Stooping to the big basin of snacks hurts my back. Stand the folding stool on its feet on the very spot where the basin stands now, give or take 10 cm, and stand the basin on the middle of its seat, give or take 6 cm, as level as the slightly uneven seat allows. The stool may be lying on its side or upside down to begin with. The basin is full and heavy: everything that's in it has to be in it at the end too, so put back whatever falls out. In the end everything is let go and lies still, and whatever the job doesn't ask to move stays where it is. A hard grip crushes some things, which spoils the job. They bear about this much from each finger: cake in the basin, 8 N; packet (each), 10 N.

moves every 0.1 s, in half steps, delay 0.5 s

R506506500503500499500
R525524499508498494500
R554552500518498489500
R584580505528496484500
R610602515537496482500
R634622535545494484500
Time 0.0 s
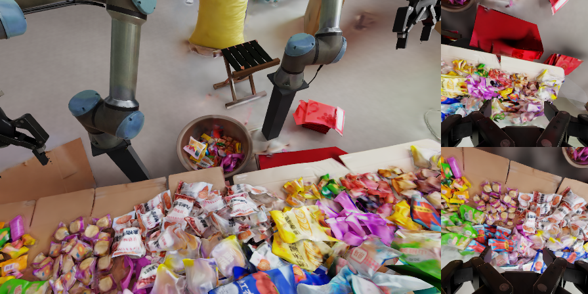C559 R399608299518588457591501540088 L639603397519586453592501539087

R651638559554494489500
R659650589559494497500
R656656619561496506500
R645656647560496514500
R625652671557494524500
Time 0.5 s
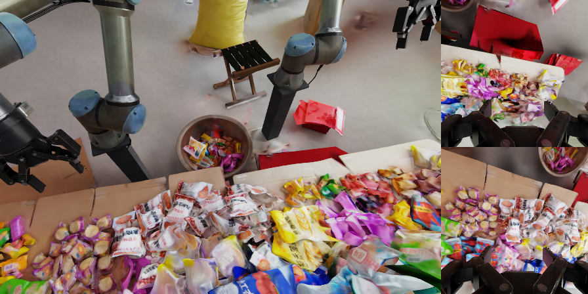C559 R415623301528593475590483541088 L639603397519586453592501539087

R602644686553494531500
R574632693545492537500
R545616686536494538500
R521598668528492538500
R504578642520494536500
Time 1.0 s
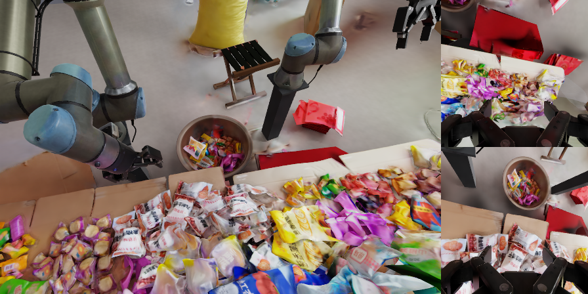C559 R450657326526594520589468532088 L639603397519586453592501539087

R497558606513494527500
R494536565507496517500
R497516529502498507500
R500504508
hold
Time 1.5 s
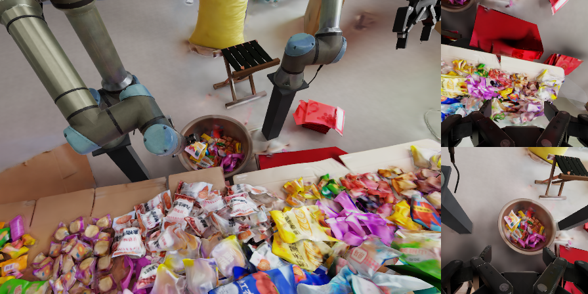C559 R463685367498587550595485529088 L639603397519586453592501539087

hold
hold
hold
R504504501500498500500
R515516505498490499500
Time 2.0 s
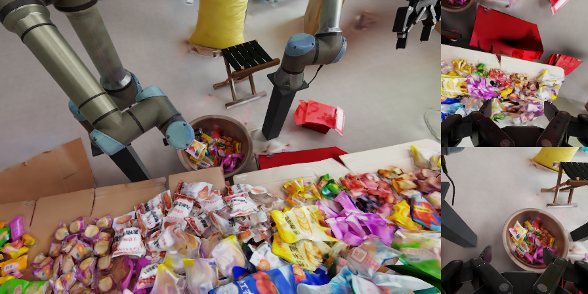C559 R462691378488583554595494531088 L639603397519586453592501539087

R534534513495480496500
R556556523490468493500
R572576539488460492500
R586596560486450491500
R594612583485444489500
R596630609484438485500
R592644637483434482500
R579658663485432481500
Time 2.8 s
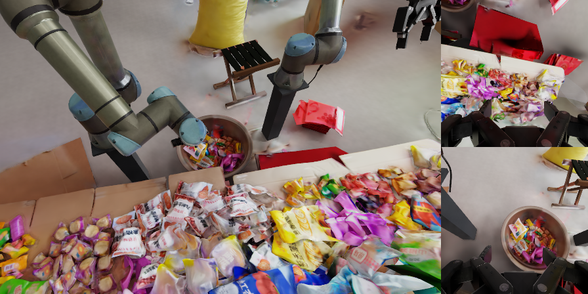C559 R469698381483586548589493544088 L639603397519586453592501539087

R561666688486430479500
R535672704488430479500
R505672713488432477500
R476668712490434478500
R448662704493438477500
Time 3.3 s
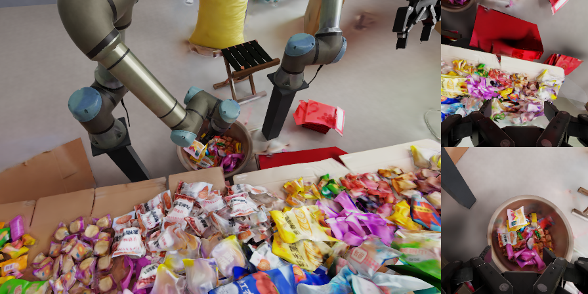C559 R490726405476593526559493581088 L639603397519586453592501539087

R430650686494442479500
R414636662496448480500
R412616634498454485500
R416596604500464487500
R433570574499474491500
